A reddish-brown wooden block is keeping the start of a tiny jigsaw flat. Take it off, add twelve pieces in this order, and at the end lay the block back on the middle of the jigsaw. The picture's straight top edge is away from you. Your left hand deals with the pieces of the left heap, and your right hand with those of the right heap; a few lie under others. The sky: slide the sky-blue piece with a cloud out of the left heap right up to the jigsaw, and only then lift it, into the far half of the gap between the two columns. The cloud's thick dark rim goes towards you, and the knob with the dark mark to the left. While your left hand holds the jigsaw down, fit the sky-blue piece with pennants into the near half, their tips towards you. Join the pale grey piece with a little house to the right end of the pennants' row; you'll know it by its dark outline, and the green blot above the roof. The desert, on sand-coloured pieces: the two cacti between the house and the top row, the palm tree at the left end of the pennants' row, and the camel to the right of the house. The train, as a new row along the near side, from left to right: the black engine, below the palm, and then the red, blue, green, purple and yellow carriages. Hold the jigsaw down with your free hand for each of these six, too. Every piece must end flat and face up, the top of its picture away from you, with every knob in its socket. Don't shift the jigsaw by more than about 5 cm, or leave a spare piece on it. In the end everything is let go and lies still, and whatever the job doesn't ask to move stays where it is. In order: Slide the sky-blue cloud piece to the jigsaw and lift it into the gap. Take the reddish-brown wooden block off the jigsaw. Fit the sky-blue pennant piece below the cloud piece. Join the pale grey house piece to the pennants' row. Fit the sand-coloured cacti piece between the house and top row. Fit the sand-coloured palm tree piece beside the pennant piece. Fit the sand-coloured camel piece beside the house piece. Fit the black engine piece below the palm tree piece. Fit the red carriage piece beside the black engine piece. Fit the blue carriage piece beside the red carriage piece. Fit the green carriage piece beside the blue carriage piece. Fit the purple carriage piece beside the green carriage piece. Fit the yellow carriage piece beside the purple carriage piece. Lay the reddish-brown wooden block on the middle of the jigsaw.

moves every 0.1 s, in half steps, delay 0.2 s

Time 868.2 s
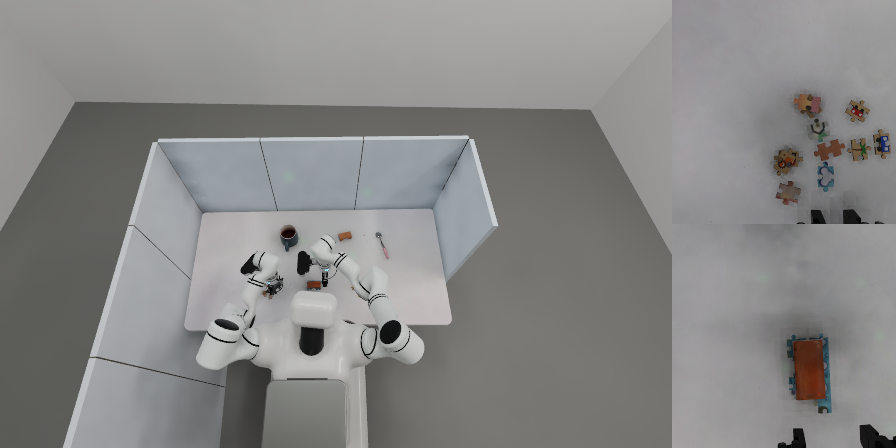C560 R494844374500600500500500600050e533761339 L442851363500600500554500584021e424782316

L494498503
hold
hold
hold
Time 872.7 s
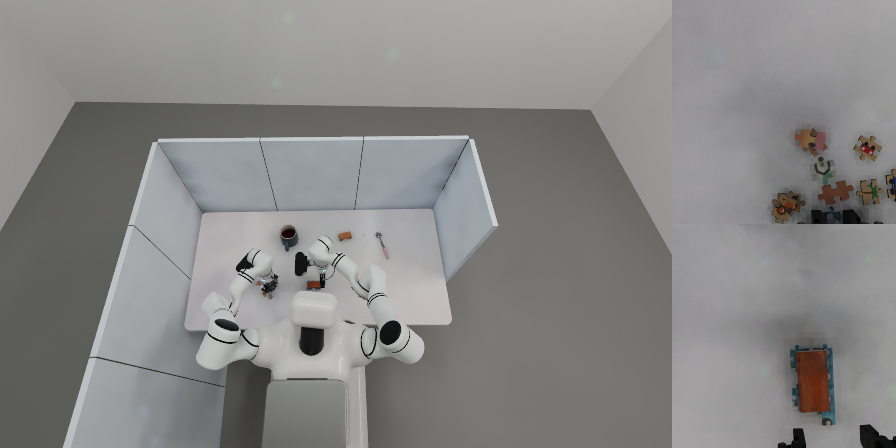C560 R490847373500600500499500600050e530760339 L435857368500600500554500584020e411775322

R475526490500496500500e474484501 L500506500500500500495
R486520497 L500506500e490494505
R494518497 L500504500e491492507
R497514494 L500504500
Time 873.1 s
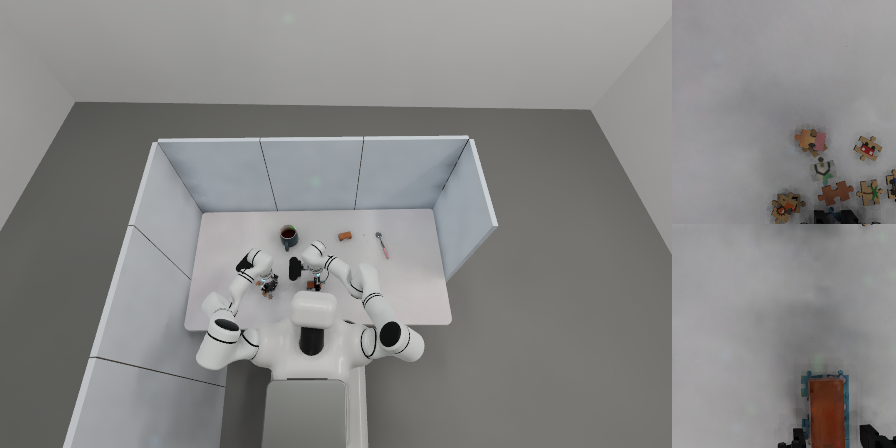C560 R486853372500600500496500600050e525758338 L435858368500600500554500584015e410775322

R498510496 L500502496
R498508498 L500500498
R498504498
R496502496498500500472e501490506
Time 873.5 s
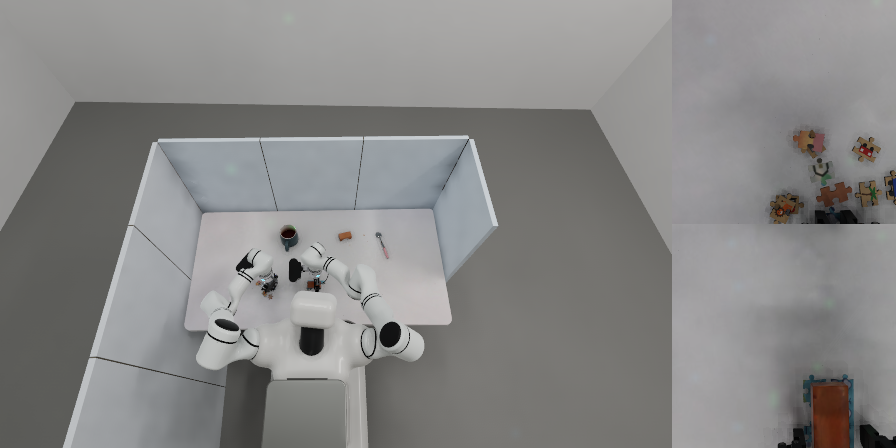C560 R486855372500600500496500600050e524758338 L435858368500600500554500584015e409775322

R496502496498500500472e501490506 Le492494505
R496496502500500502483 Le492494505
R500498500500500500493
R506502497500502498493
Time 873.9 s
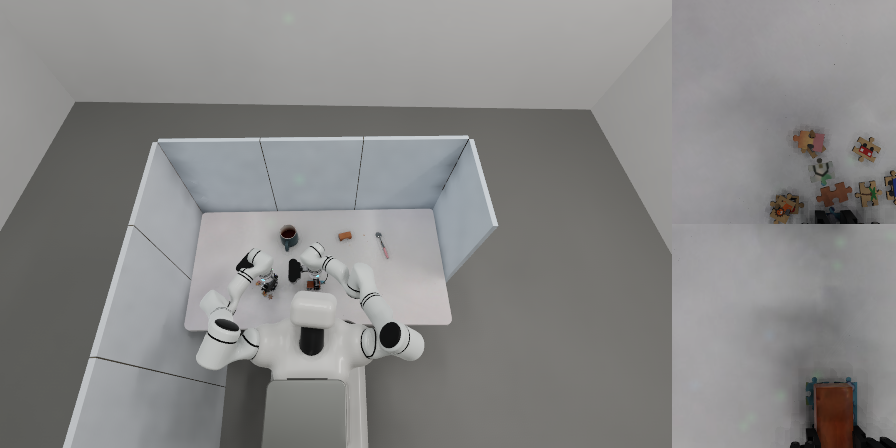C560 R484855372500600500495500600029e523757339 L435858368500600500554500584015e409774323

R500500498500500500493
hold
hold
hold
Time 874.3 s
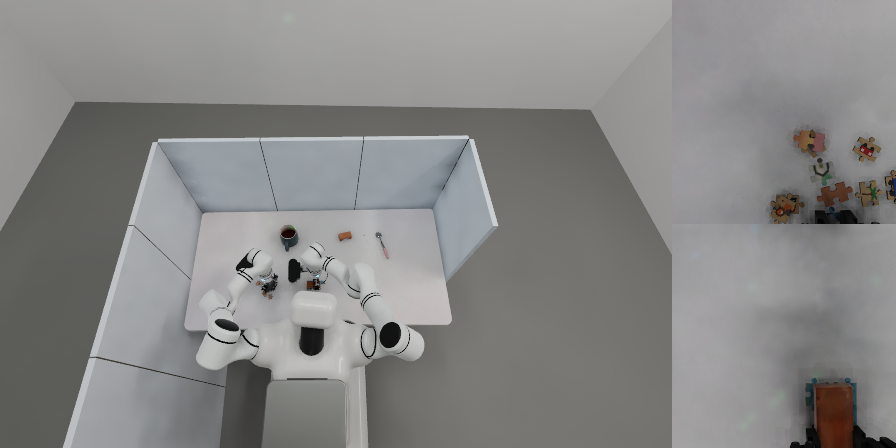C560 R485855371500600499496501600029e523757339 L435858368500600500554500584015e409774323

hold
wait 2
R500492500 L500500498500500500495
R500484500 L500500498500500500495
R509484493
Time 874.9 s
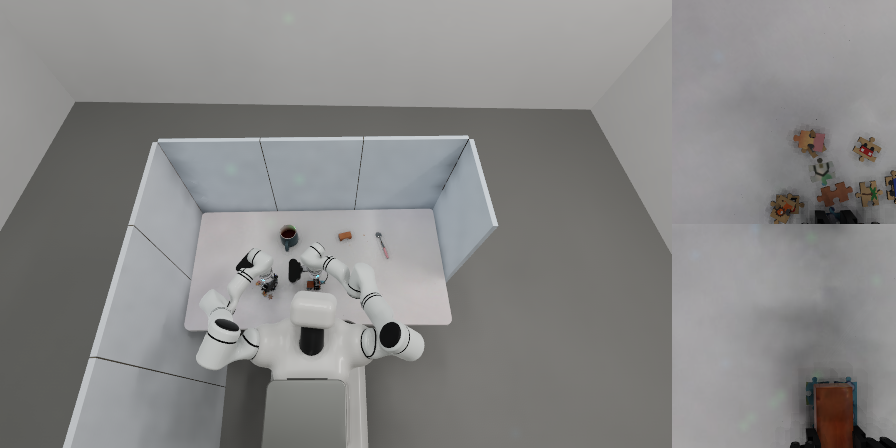C560 R485854371500600500496500600029e525757339 L435858368500600500554500584014e409774323

R517486484
R538494460
R556500440e595530501 L500500500500500500506
R570504431e596526497
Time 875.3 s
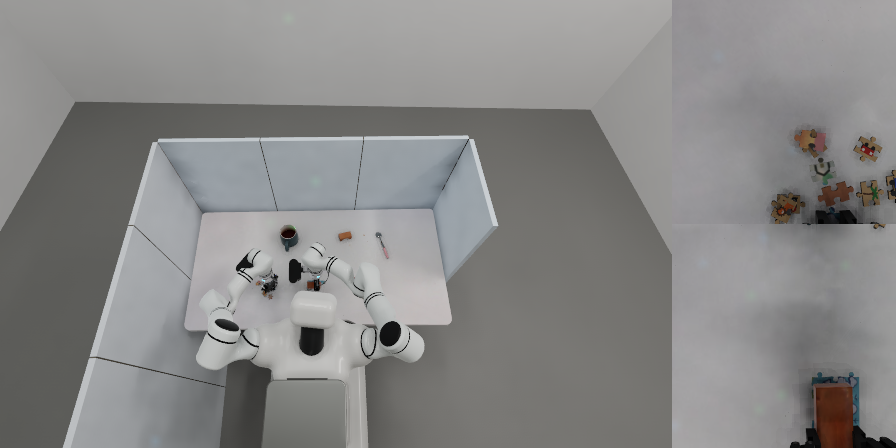C560 R487851367499600500495499600029e532760339 L435858368500600500554500584014e409774323

R566502435
R546508457
R528514475
R511514493
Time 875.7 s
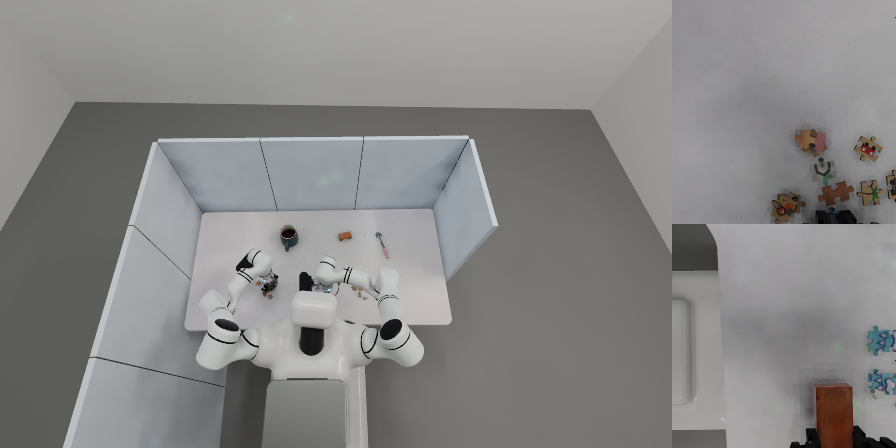C560 R499852354500600499496501600029e547765338 L435858368500600500554500584014e409774323

R504514498e505492508
R500512502e503488512 Le492494505
R498506504 Le492492505
R500502504
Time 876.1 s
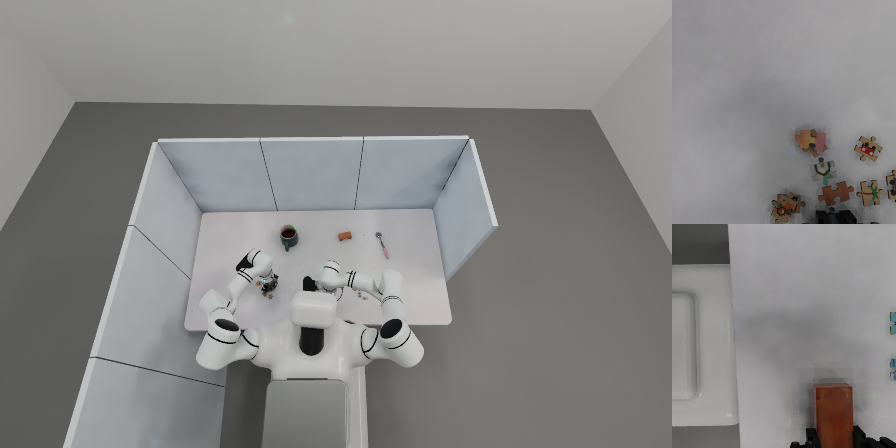C560 R500855353500600499496501600029e550765337 L435858368500600500554500584014e408774323

hold
hold
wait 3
R498500500500500500517
R498500500500500500517
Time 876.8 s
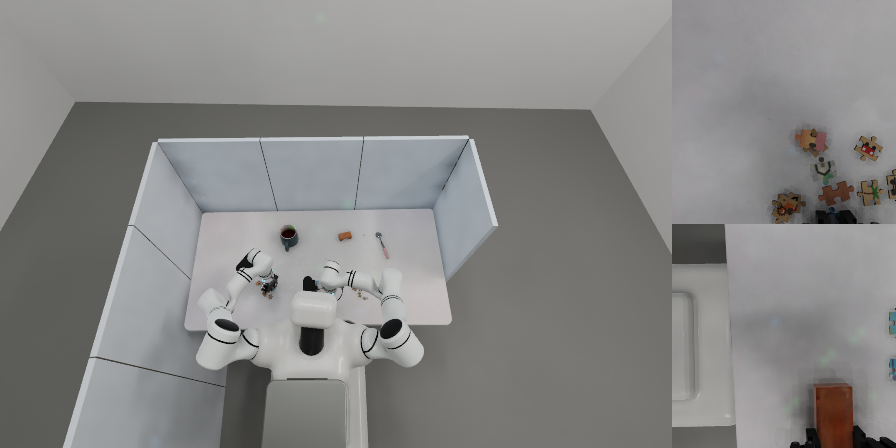C560 R500855353500600499496501600029e550765337 L435858368500600500554500584014e408773323

R498500500500500500512
hold
hold
hold
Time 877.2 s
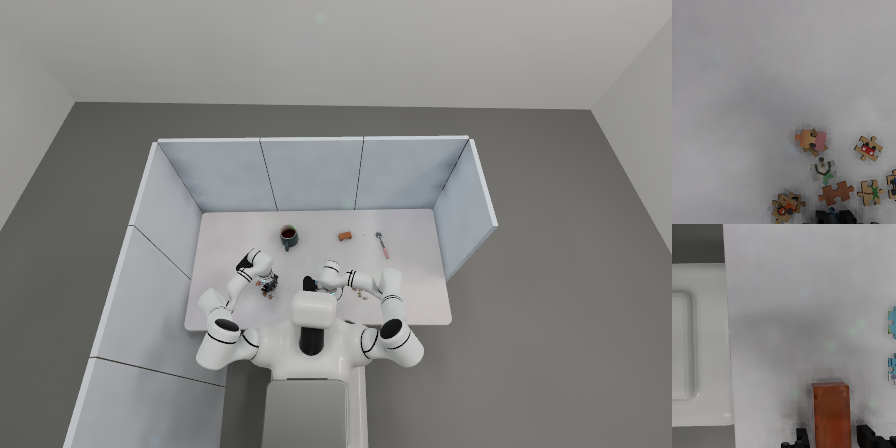C560 R500855353500600500496500600045e550765338 L435858368500600500554500584014e408773323

hold
R500492500
R500484500
R508476503500516500480
R517474506502534500480
R538482514500562498488
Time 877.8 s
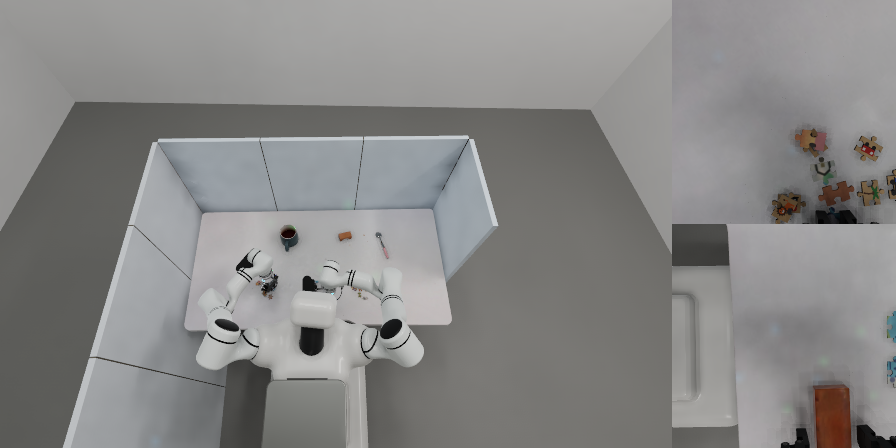C560 R500852353499600499501501600038e551765338 L435858368500600500554500584014e408773323

R553488523500586498500e535506490
R567496528500594498500
R571500527500592498500
R575504527500594496500
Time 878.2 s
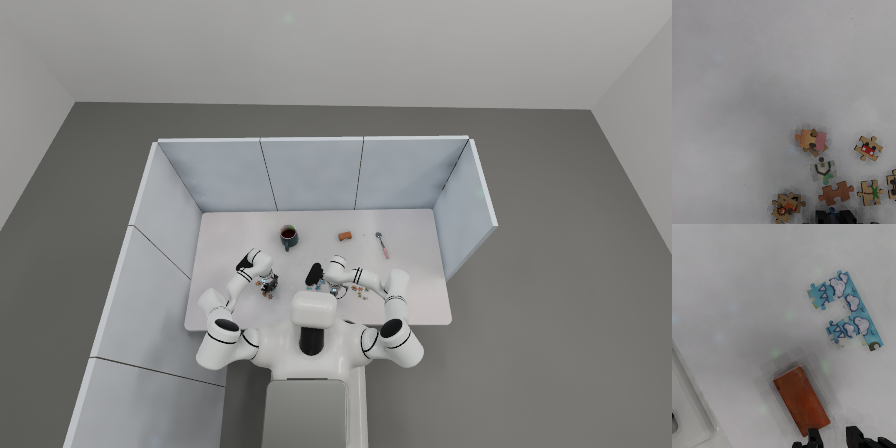C560 R509849358499600500562501578026e557766335 L435858368500600500554500584014e408773323

R571506527500594498500
R573508527498592498500
R575510525498594498500
R566508522500592498500e513522471
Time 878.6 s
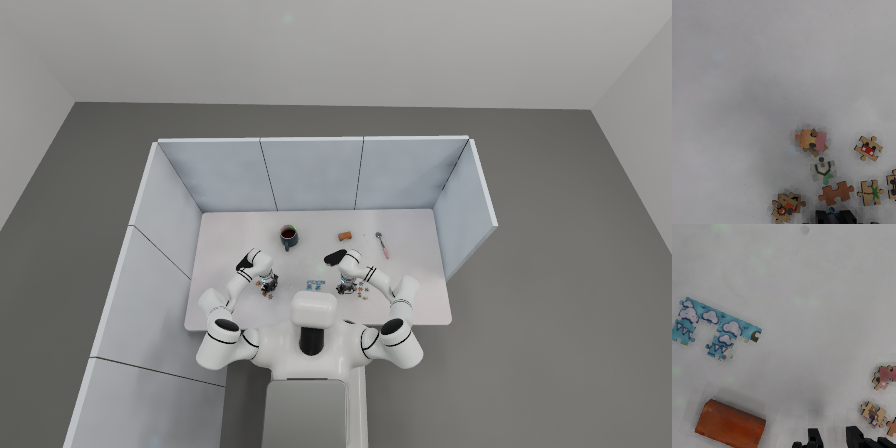C560 R521849364499600500596501527026e562768331 L435858368500600500554500584014e408773323

R558508516500590498500e503522474
R535508505498562500500
R518506500498534500500
R508502499498516500500
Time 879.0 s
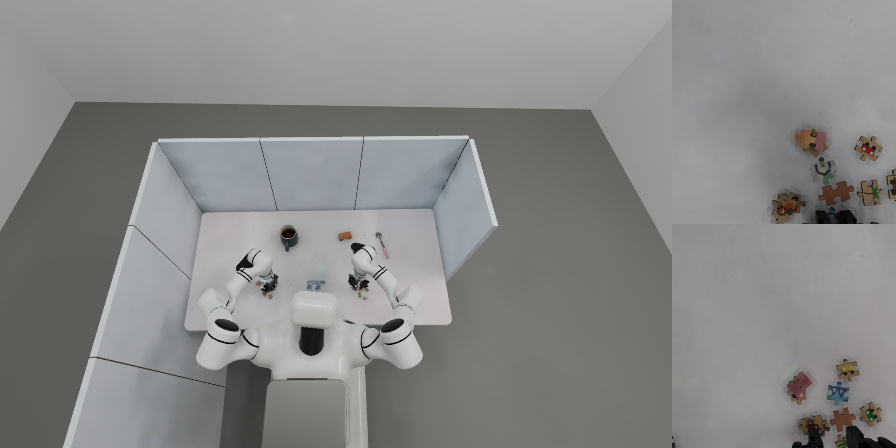C560 R532850368500600501594501467026e564771327 L435858368500600500554500584014e408773323

R506502497
R502502498
hold
hold
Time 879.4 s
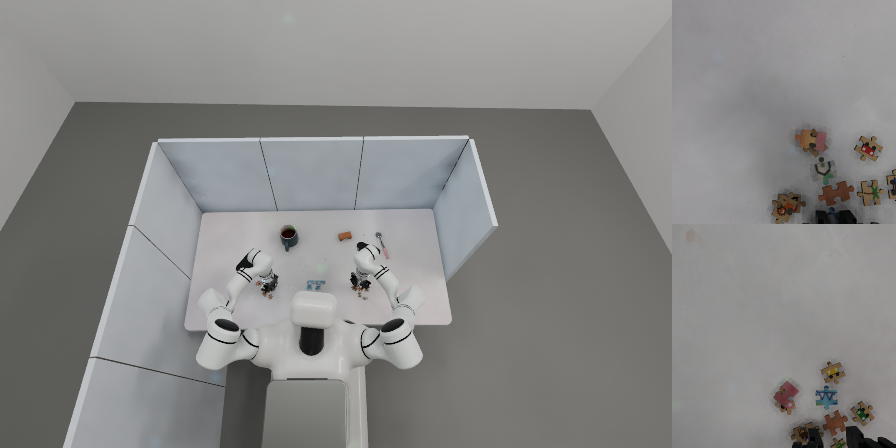C560 R533851368500600500592500461026e564772327 L435858368500600500554500584014e408773323

hold
L502500500
L506498499
L512498501500512500500
L518498502500524500500
L519500504500532498500
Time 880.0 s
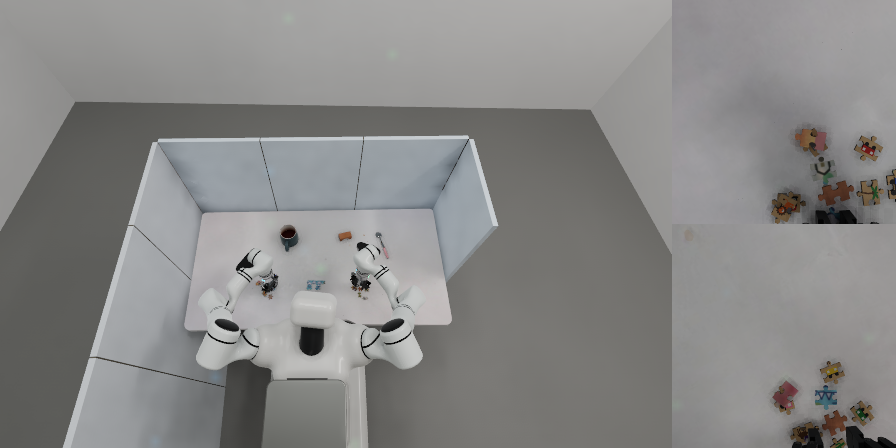C560 R533851368500600500592500461026e564772327 L436858368499600500559501581014e408773324

L519500504500538498500
L515498505500538500500
L516498502500538500500
L514498503500538500500
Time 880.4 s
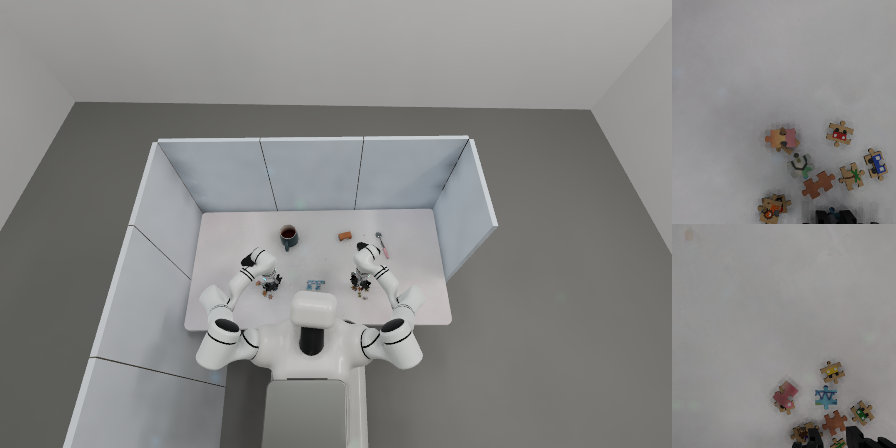C560 R533851368500600500592500461026e564772327 L439858368499600500579501561013e409771326

L513498505500538500500
L513498505502538498500
L513498505502538498500
L513498505500538500500
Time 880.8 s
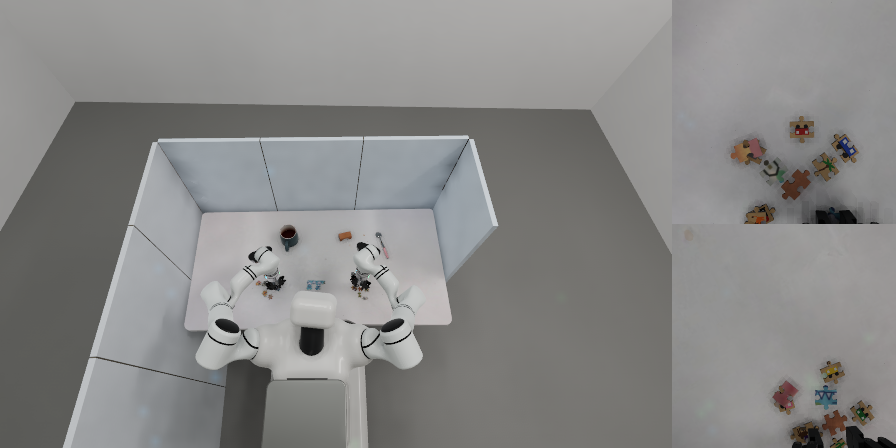C560 R533851368500600500592500461026e564772327 L442858369500600500592500539013e409770328

L515498505500538500500
L517498504500538500500
L512498503500538500500
L514498503502538498500
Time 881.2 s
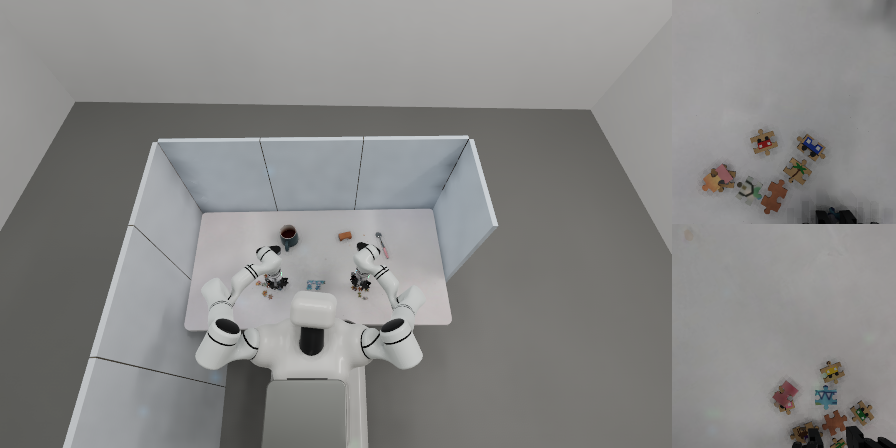C560 R533851368500600500592500461026e564772327 L444858369499600499599501511013e409768330

L513498505502538500500
L515498505500540500500e511500505
L516498502500540498500e513500505
L516500498500538500500
